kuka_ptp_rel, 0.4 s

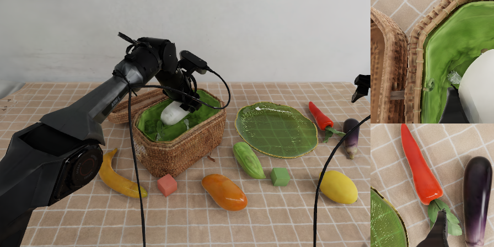R joints -21 121 -115 3 61 4, 505 -475 154, 43 -12 -90, -40 -92 -7, 71. L joints -26 138 -138 -5 64 24, 529 17 124, 41 -29 -86, -73 -68 -12, 47. Camera 15 27 516, 74 -1 -67, 0 -100 1

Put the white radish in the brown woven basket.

R: PTP_REL {A1 -0.84, A2 4.86, A3 -4.26, A4 0.46, A5 1.02, A6 -0.42}
R: GRIP(64.6)
L: PTP_REL {A1 0.19, A2 1.70, A3 0.68, A4 -0.47, A5 -0.41, A6 0.52}
L: GRIP(1.9)
